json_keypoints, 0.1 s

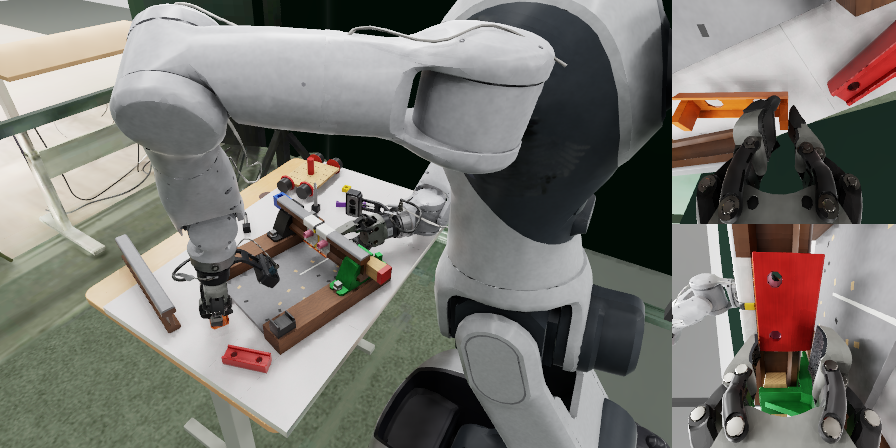R 298 24 81, 52 85 -3, 1 -4 -100, 53. L 387 320 49, 8 8 -99, -81 58 -2, 8. Camera -114 660 698, 44 -67 -60, -83 -55 0
{"right": {"points": [236.1, -78.6, 84.7, 297.8, 25.5, 117.9, 298.8, 22.5, 44.9]}, "left": {"points": [377.5, 311.0, 168.0, 375.3, 328.3, 48.4, 397.9, 312.2, 48.9]}}

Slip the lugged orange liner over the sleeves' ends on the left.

{"right": {"points": [237.0, -76.9, 85.6, 298.9, 26.3, 98.7, 299.4, 25.0, 66.3]}, "left": {"points": [379.1, 306.7, 176.2, 372.6, 304.3, 55.9, 389.3, 293.3, 56.9]}}
